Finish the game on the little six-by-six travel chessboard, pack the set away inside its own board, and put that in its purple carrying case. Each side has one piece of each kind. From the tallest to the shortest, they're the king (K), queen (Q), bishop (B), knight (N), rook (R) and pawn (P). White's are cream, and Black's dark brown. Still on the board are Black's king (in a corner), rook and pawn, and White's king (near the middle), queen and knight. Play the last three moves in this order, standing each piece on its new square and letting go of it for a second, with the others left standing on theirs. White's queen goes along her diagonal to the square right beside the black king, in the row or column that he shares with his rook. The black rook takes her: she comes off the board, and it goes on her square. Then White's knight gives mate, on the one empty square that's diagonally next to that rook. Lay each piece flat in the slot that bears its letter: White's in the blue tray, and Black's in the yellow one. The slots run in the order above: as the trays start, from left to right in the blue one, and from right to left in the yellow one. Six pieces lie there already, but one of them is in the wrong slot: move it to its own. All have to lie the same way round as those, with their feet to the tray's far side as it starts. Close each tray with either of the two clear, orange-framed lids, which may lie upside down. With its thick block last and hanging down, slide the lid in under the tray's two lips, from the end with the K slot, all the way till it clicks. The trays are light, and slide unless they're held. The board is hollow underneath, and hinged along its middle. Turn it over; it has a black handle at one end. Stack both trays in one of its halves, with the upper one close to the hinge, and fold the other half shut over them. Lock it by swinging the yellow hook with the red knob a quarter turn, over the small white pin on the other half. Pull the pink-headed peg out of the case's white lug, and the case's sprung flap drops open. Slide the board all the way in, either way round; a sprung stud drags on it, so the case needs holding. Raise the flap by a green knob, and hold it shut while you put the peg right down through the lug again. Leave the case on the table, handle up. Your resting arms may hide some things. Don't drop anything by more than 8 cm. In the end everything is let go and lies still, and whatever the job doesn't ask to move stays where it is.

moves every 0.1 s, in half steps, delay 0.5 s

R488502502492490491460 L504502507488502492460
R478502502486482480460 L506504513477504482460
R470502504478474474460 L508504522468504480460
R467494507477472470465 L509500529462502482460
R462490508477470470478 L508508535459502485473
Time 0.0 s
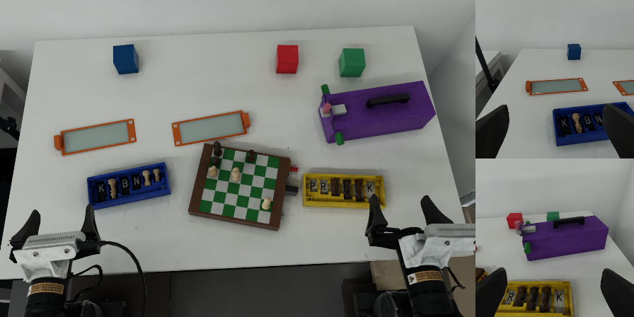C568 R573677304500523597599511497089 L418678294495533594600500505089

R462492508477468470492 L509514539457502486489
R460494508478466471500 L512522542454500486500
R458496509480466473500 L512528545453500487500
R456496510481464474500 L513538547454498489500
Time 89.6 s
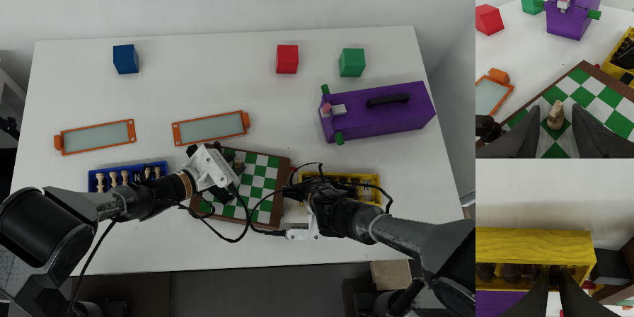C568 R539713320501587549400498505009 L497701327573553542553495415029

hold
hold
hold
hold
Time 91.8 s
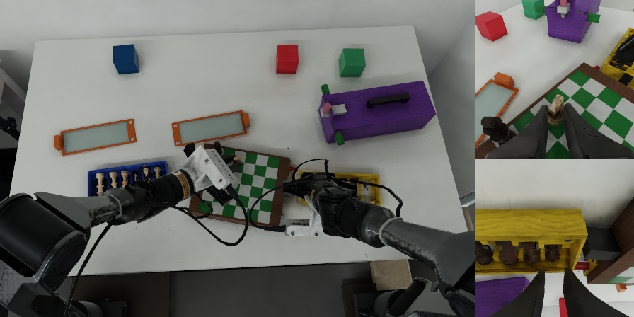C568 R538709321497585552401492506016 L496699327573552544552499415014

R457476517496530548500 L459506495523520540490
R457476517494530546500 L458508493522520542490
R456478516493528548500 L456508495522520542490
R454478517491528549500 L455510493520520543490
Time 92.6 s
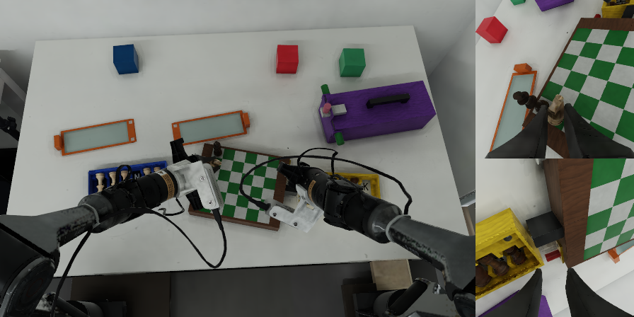C568 R530705323480584551417458536021 L484697326557567548525541412014

R454472520497524537500 L451514494514520545490
R457474515498520533500 L451514494514520545490
R459474513501510536500 L449516495516520547490
R461474512502502543500 L449516495514520548490
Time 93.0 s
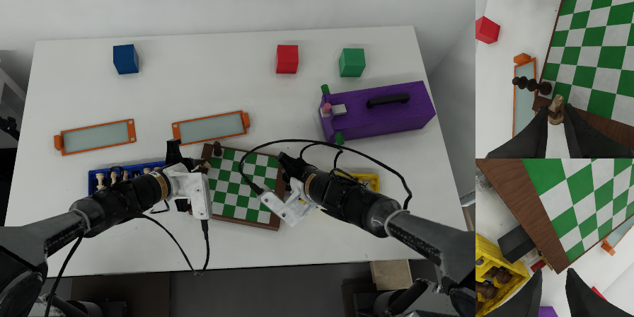C568 R525704324473583550431448551021 L479697326549572549507553416014

R461474512502502540500 L446516495512520545490
R466476510497506534500 L446516495509518542490
R461474509491512536500 L454516494508518535490
R454472510488518541500 L461514496506512529490
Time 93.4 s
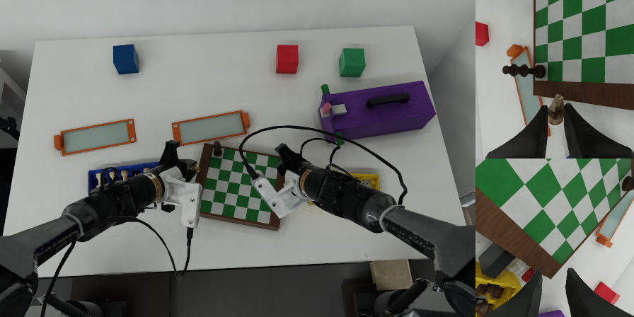C568 R522703326471581550447443562021 L474697325539576551484560422014

R446468514486520548500 L465514498502504530490
R443464516485522551500 L463514499499498537490
R443464516485524554500 L462512501501498536490
R443462516484524555500 L464508504502502530490
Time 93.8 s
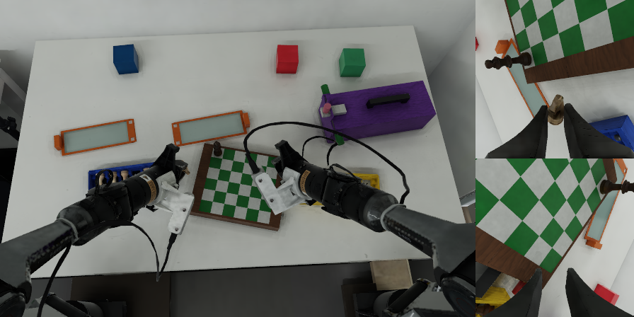C568 R519702327462577552460436565021 L469698324529579554459561433014

R443460519484526555500 L459506503503508531490
R441456520485526557500 L453508503504514533490
R440454521485524557500 L448510499503518541490
R439450520485524560500 L443512498503520547490
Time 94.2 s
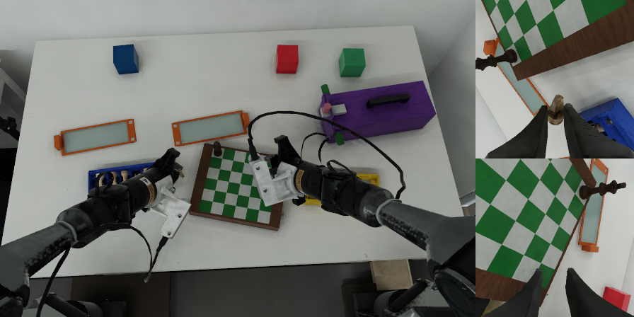C568 R514702329456574550478436574021 L466699323522581554448557437014

R437446521485522560500 L441516495501520551490
R437444521486524561500 L441514495501520551490
R437442521484522562500 L442514496501520551490
R435440523484522562500 L442512496502522553490
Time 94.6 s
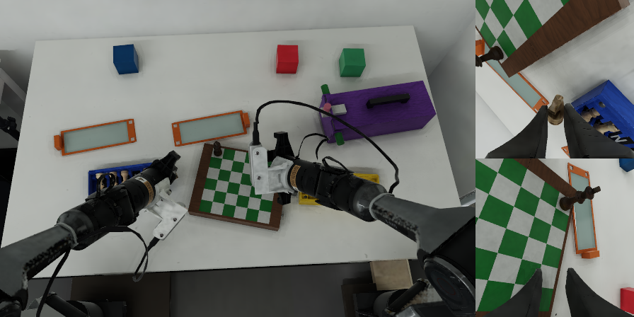C568 R508702330449570550502443582021 L463699324516581556435551444014

R434436521486522564500 L442512496501524554490
R434432521487520563500 L441512495499524555490
R437430521489520561500 L440512493498522554490
R440428521491516557500 L442512493498518551490
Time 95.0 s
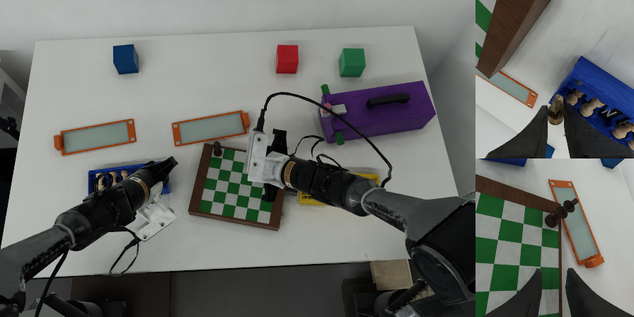C568 R503701332443565550524455586021 L458700323506582557420537454014

R446428519495514554500 L445512494497514547490
R454430517500508544500 L451512494497508537490
R457428517503508541500 L451512494495506535490
R457426517503508541500 L451514494495506538490
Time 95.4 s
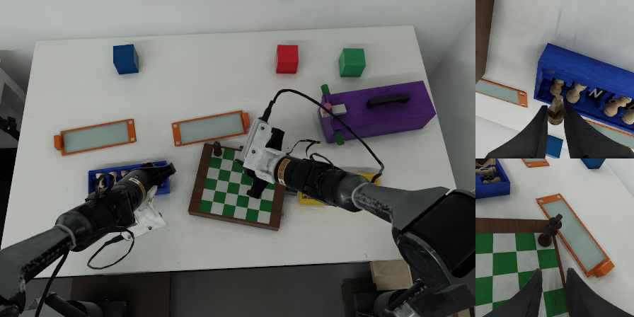C568 R498701334438560551542471586021 L454701323498582558409522465014

R456424519503508544500 L448514494495508541490
R456424519502508546500 L448514494495508541490
R460424518503506541500 L451512494495506535490
R466424515507504536500 L455512496496502529490
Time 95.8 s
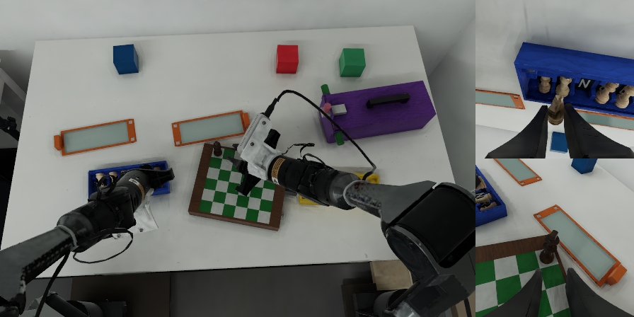C568 R493701335434555551553486583021 L451701322492580559403508476014

R470426514511502532500 L458512496496498527490
R472426516514502530500 L459512495496498524490
R473426515513502528500 L459512495496496524490
R475426513515500527500 L459512495496496524490
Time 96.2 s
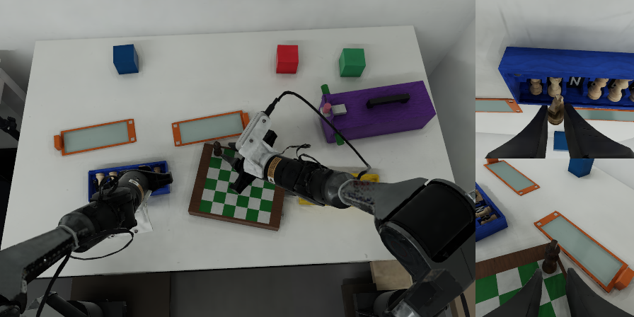C568 R491700335432553552558495581021 L449701322488580559402499481014

R476432512512498524500 L464510494498496520490
R481444508511498519500 L473504496499496514490
R487462503507498515500 L482502497499496508490
R492478499505498509500 L489500499
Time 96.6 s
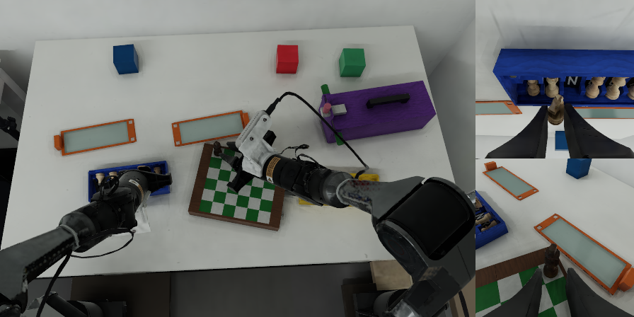C568 R490700336432551552560499580021 L449702322487580559402496483014

R497492500 L494500499
hold
hold
hold
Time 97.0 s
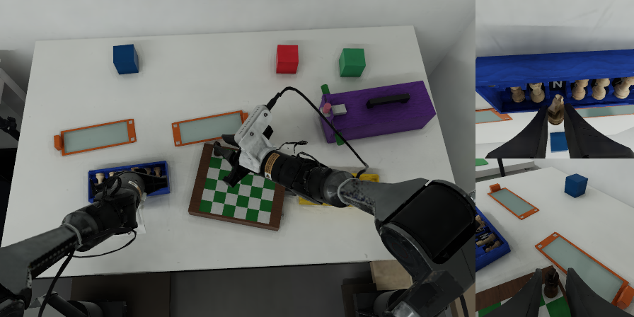C568 R487693338428543554560500580021 L445703321480579558402488483014

hold
R500514503497500497500 L500504503498500501490
R497524505496500495500 L501510504497498503490
R497540505494500492500 L499514506495498504490
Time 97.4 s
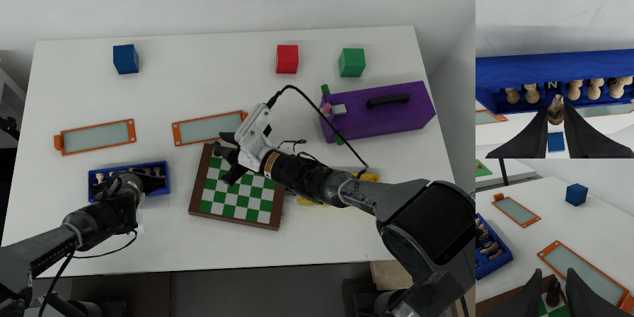C568 R486691338426540555560501580021 L444703321478579558403486482014

R498550504491500492500 L501514507495498504490
R500544503491500492500 L504508507
R500540503494500492500 L502504509
R500534503494500492500 L502502512500500500490
R500534503495500491500 L502502512
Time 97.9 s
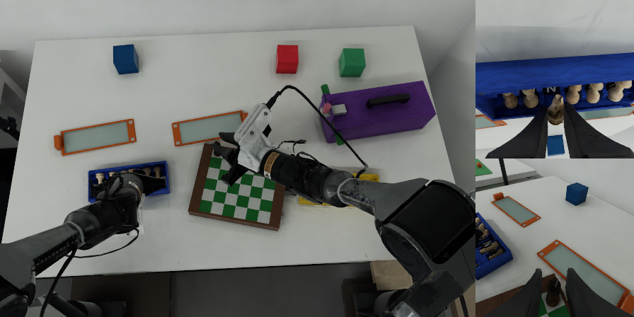C568 R486692338426540554560501580021 L444705321477579556403485482014

R501532502496500493500 L503500513500500500490
R501530502496500493500 L503498513
R501522502498500494500 L502504512498500501490
R501514502 L502508509497500500490
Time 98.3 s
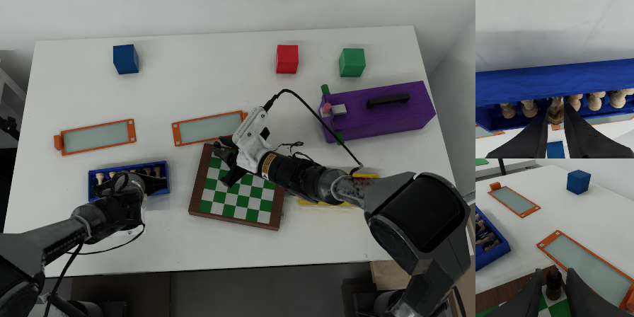C568 R486697338427544553560503580021 L444707321476580554403482482014

R500510503 L501510507496500501490
R500510503 L501506507
R501510504 L504500507
R503510503 L502496506
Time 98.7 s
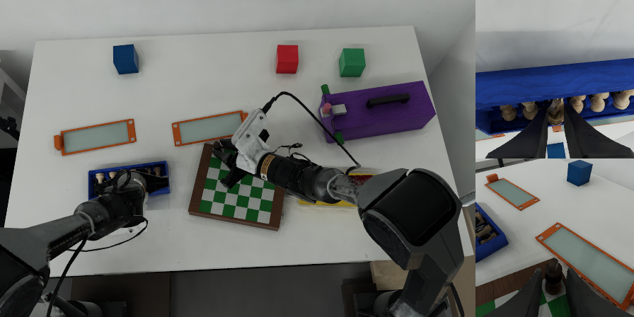C568 R486701338429547552560503580021 L444708322475581554403482483014

R501508502 L502496506
R501506502 L504496505
R501504502 L504494505
L504496505
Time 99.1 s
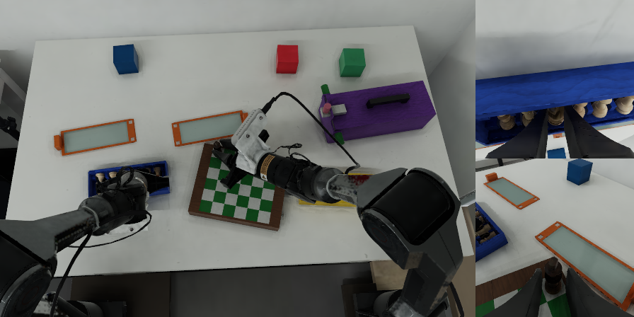C568 R486702338429547552560504580021 L444710323474581552404479483014

L503496503
L503496503
hold
hold
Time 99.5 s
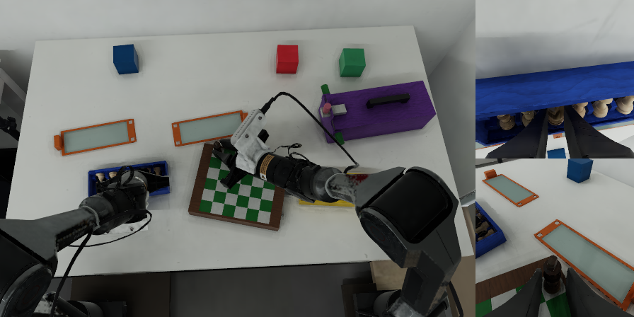C568 R486703338429548552560503580021 L444710323474581552404480483014

L503498500502500499514
L501498502502500499506
hold
hold
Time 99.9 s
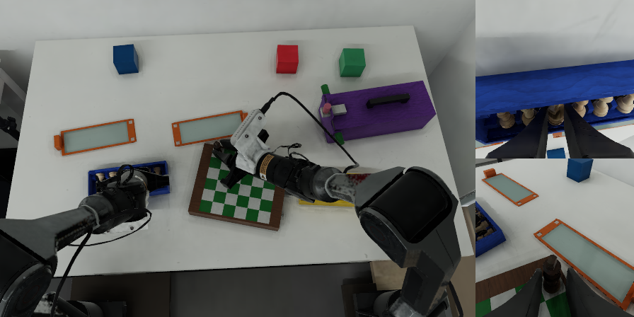C568 R486703338429548552560503580021 L444710323474582552404480483014

hold
hold
hold
R497500497 L500488500504500499500
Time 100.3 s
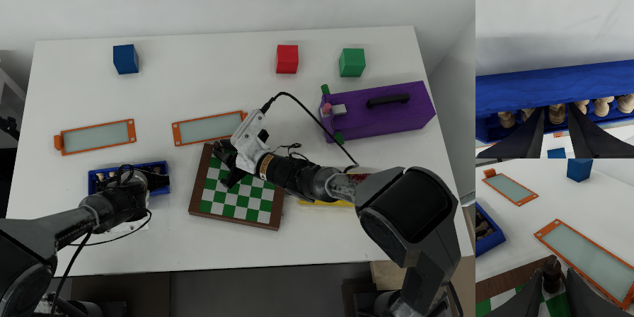C568 R486703338429548552560503580021 L444710323474582552403480483021

R497502497 L500478500507500496500
R499502496 L499474498509500495500
L498486494
L498490494
L498490494502500499500
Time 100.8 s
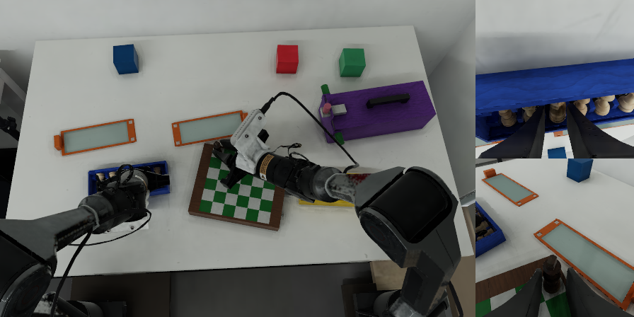C568 R486703338429548552560503580021 L444709324474581552403481483020

L498488494503500497500
L498488494503500497500
L496488493503500497500
L496494493
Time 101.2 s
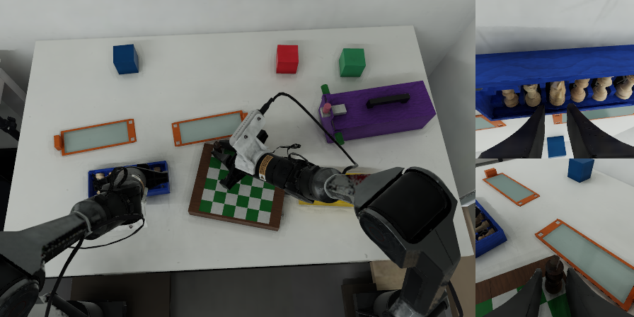C568 R486703338429548552560502580021 L444705324477579556403484482020

L498500494
L498506494
L496506495
L498506494
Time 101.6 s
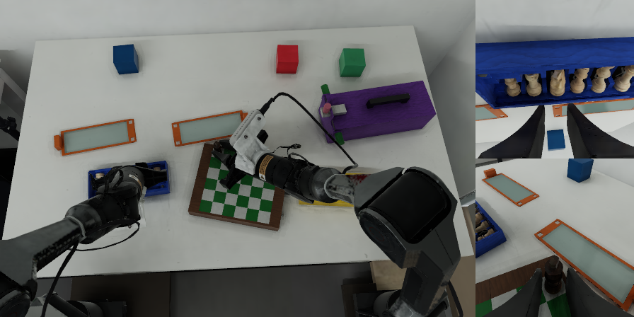C568 R486703338429548552560502580021 L445702324478578559403487481020

L498506494
L499506496
L500504497
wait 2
R498498501500500500479
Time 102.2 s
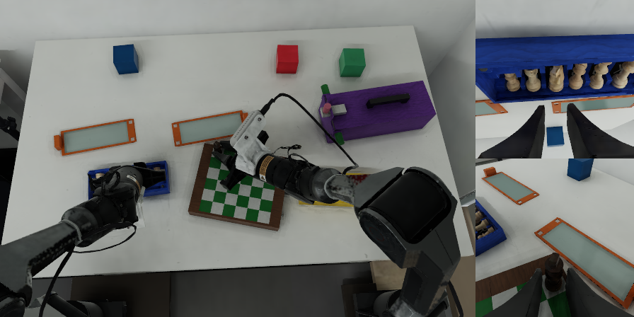C568 R486703338430548552560502580021 L444701324478577559403488481020

R500500500500500500479
R500500500500500500486
R500500500500500500486
R500500500500500500486
R500482500503500503490
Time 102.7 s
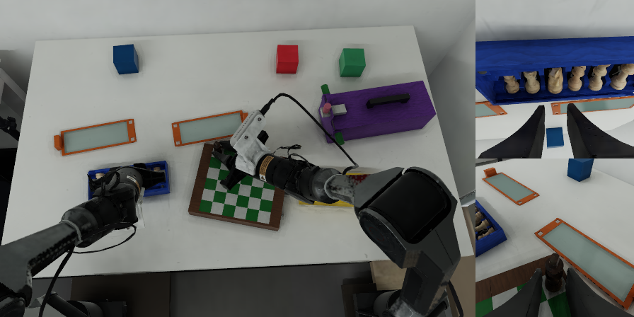C568 R486703338429548552560502580018 L444701324478578559403487481020

R500464500505500506490
R500458500511496501490
R500458500516492494490
R506474498520486481490
R512488495524482470490
R519494495526480463490
R526494497528478461490
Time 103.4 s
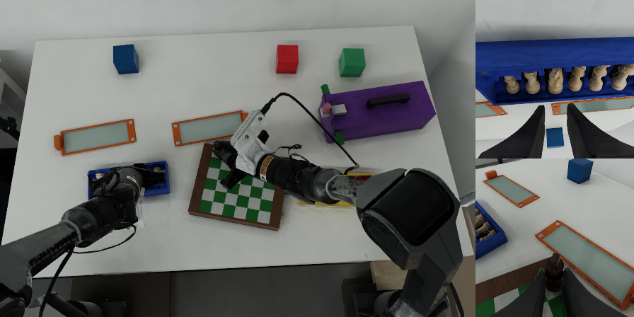C568 R486701338429547553560502580015 L444701324478578559403487481020

R534494497528480461490
R544496497528480459490
R553500495527482457490
R560506494524484457490
